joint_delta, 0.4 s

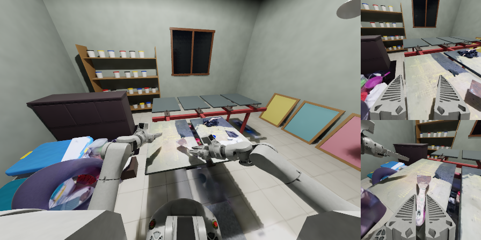R joints -73 -47 -15 -131 43 -51 6, 375 -50 67, 59 57 -57, 69 -72 -2, 29. L joints 73 6 -4 -129 -2 64 -9, 498 236 113, 88 -10 -47, -11 -99 0, 119. Base. Camera -119 26 590, 86 0 -50, 0 -100 0

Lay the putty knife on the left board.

R614455390586441581684489 B500500500
